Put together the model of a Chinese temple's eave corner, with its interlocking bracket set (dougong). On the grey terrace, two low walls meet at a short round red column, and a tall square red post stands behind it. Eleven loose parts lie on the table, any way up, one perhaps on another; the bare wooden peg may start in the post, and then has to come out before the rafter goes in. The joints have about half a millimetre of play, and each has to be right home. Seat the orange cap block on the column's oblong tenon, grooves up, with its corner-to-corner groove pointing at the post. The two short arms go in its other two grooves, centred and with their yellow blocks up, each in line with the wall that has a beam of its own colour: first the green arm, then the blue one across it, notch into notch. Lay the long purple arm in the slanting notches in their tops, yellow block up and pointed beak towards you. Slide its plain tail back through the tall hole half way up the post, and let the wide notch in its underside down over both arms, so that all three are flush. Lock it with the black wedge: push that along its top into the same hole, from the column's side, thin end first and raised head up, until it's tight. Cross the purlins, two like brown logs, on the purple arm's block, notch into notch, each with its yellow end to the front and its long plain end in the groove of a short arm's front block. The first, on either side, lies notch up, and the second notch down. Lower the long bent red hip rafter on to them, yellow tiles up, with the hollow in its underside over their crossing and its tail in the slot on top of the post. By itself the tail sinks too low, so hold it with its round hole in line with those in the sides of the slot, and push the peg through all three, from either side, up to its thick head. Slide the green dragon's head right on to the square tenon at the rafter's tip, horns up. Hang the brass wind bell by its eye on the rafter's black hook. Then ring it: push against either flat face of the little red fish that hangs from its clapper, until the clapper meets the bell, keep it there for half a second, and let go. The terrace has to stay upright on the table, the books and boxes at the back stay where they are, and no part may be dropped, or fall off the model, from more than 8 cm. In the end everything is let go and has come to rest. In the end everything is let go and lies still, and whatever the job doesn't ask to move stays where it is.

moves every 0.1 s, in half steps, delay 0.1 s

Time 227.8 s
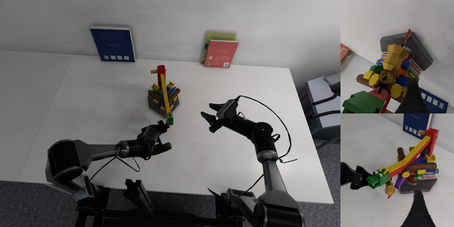C559 R543671358432537563567496575046 L492707360516567572418550472052

L478484480471464422500
L482482477469466421500
L482478477469466421500
L485474476468466420500
L485472474468466420500
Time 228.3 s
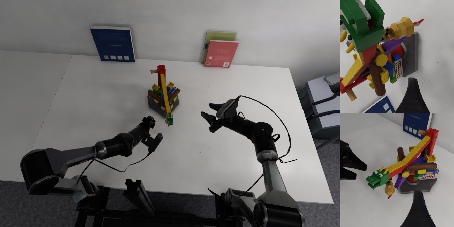C559 R543671358432537563567496575046 L486703356535566567462575446052

L489468471468468420500
L489464471468470420500
L490460469468470418500
L490458467468472418500
L489454465467474416500
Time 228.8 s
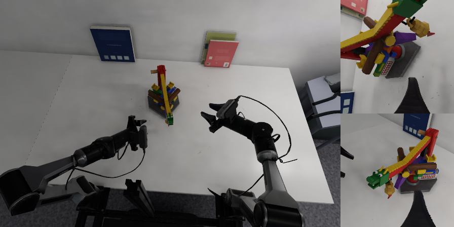C559 R543671358432537563567496575046 L481697351553555564517568428052

L489452465467476416500
L489450465467478416500
L489448465467482416500
L489450465470488423500
L492452464476492430500
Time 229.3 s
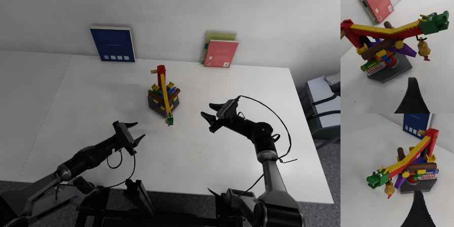C559 R543671358432537563567496575046 L477689344567535566559530425052

L495460467480496441500
L494464473483496449500
L497470481486496459500
L499474487489498467500
L501480494494500478500
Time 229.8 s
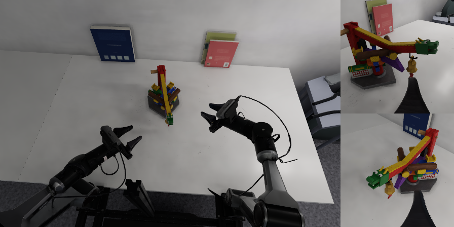C559 R543671358432537563567496575046 L476682338573519566567503426052

L502486496497500488500
L503488499499500493500
L503492499
L504494500
L504494502
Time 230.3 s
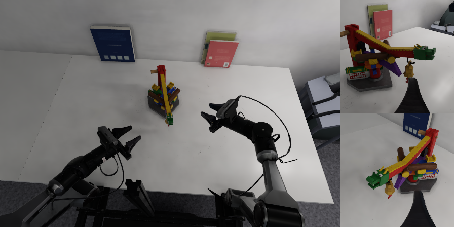C559 R543671358432537563567496575046 L476681338573516566567498426052

L502496501
hold
hold
hold
hold
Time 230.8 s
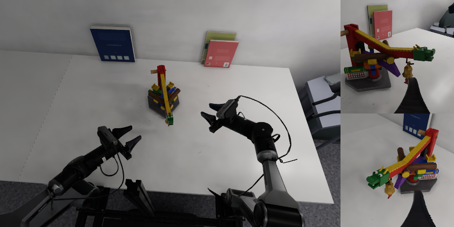C559 R543671358432537563567496575046 L476681338573516566567497426052

hold
hold
hold
hold
hold
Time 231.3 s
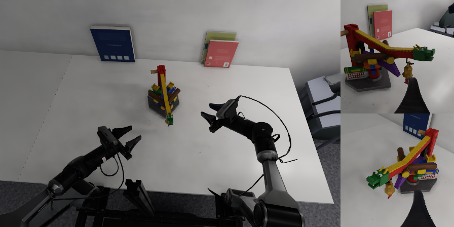C559 R543671358432537563567496575046 L476681338573516566567498426052

hold
hold
hold
hold
hold
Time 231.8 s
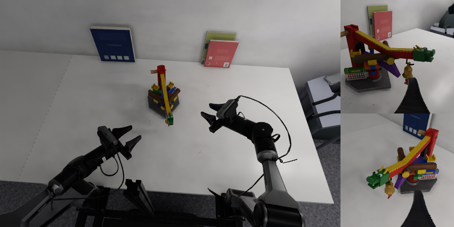C559 R543671358432537563567496575046 L476681338573516566567498426052

hold
hold
hold
hold
hold
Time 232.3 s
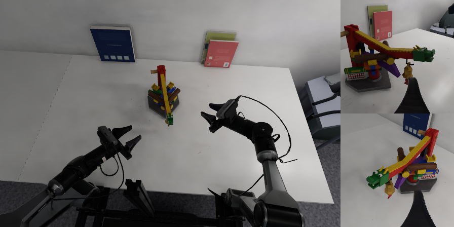C559 R543671358432537563567496575046 L476681338573516566567498426052

done
